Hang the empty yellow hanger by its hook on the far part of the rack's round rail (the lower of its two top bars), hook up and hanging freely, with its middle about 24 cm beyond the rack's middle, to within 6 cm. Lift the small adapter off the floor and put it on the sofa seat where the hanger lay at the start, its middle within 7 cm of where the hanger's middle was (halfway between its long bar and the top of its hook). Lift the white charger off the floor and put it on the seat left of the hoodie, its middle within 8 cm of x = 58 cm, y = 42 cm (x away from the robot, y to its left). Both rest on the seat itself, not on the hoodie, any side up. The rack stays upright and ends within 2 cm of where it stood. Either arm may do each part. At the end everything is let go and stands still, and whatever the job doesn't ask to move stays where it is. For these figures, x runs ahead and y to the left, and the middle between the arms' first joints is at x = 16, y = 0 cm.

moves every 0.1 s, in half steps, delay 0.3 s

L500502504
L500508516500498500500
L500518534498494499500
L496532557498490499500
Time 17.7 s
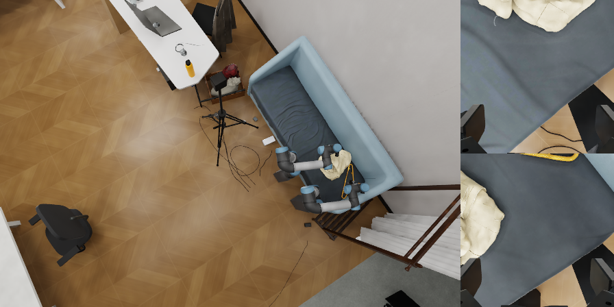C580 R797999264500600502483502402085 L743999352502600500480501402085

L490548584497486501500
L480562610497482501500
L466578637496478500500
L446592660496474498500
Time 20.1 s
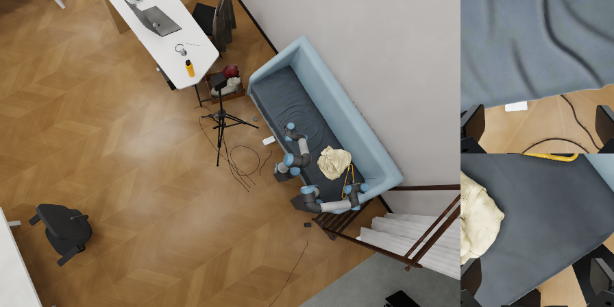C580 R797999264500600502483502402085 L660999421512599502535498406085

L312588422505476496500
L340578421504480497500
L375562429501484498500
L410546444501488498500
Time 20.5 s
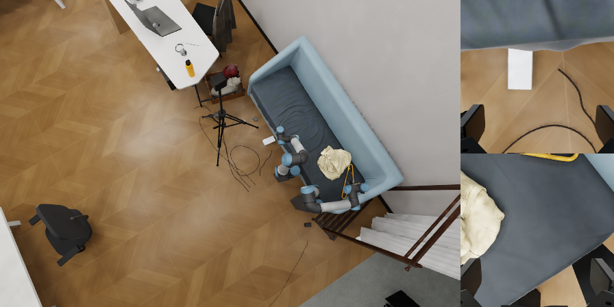C580 R797999264500600502483502402085 L636999416513599506545499410085

L444532460500492500500
L469520474
L486514483
L495510488
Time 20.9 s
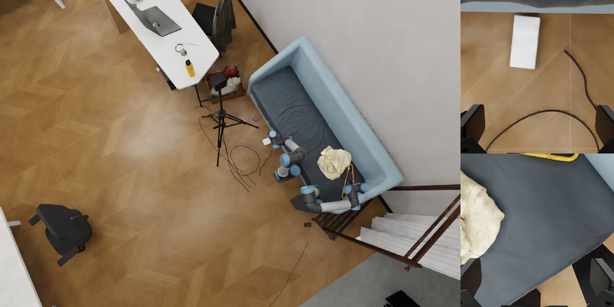C580 R797999264500600502483502402085 L619999409513599508551501414085

L499508490
L500506491
L500506491
L499506493
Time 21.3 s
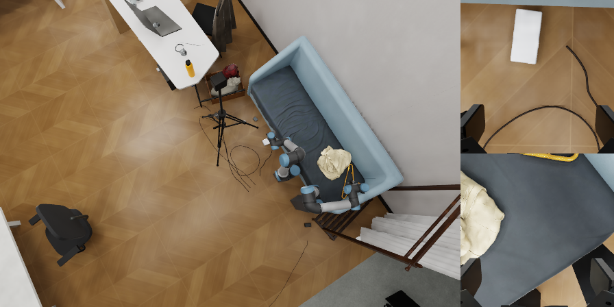C580 R797999264500600502483502402085 L616999407513599509552501415085

L500504496
L500504496
L500504496
L500504496
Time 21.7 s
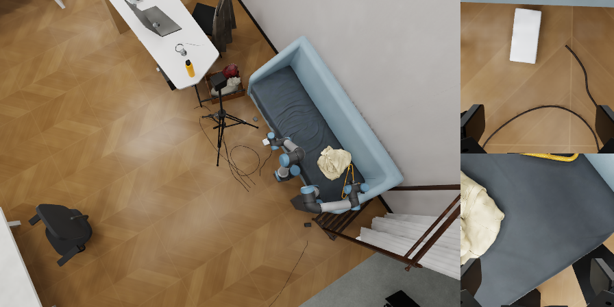C580 R797999264500600502483502402085 L616999406513599509552501415085

L500504496
L500504496
L502502496
L501502498
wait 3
L500502504
L501512519502502496500
L500528541506502494500
L499550568509504491500
L498574595513504489500
L500600616515504485500
L501628631519506483500
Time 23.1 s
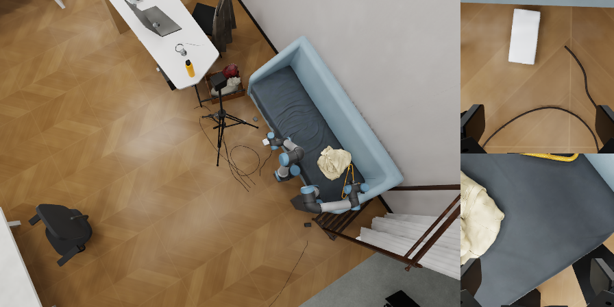C580 R797999264500600502483502402085 L616999408514599509552500415085

L505656640521506482500
L511684638524508481500
L515708631525510479500
L523730615528510479500
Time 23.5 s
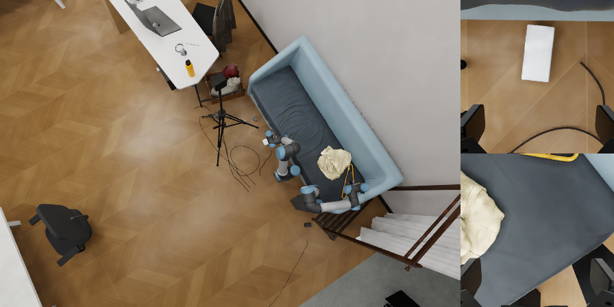C580 R797999264500600502483502402085 L616999420520597514550502414085

L519682581521508482500
L526694565521508482500
L533704543524510481500
L542726528525510479500
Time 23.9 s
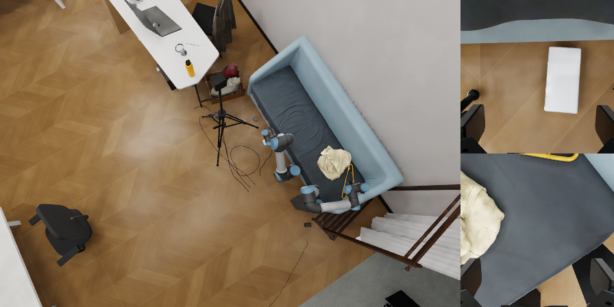C580 R797999264500600502483502402085 L618999436528593522548507412085

L552742506527512480500
L558744482527512480500
L563734460526512482500
L566714443525510484500
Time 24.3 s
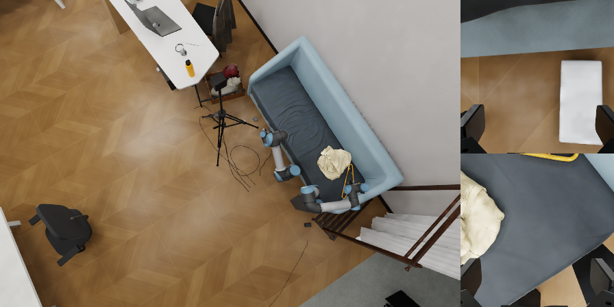C580 R797999264500600502483502402085 L622999442536588530545511411085

L563688432522510485500
L559658430518508487500
L549624436515506490500
L537588450511504492500
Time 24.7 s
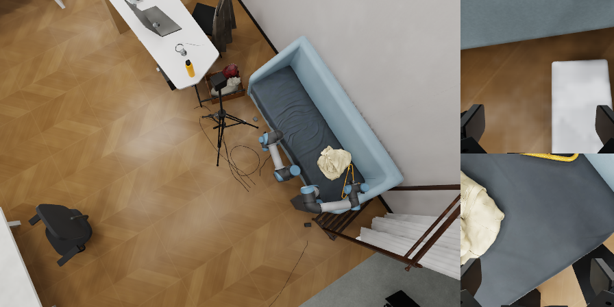C580 R797999264500600502483502402085 L629999439544582537542517411085

L525556468507504495500
L514530483506502497500
L507514492
L504506497
